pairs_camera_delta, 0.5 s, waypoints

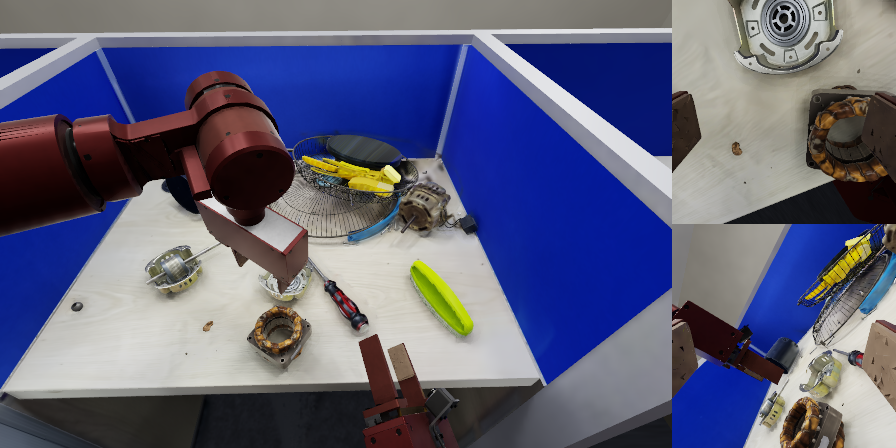R 60 153 377, -25 -78 57, 51 40 76, 74. L -112 72 494, -6 60 80, 84 46 -28, 74. Base. Camera 514, 0 -71 -70

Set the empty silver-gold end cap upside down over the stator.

R: position x=+0 y=+0 z=+0 | L: position x=+0 y=+0 z=+0 | base forward=+24 left=-3 turn_left=-0.9
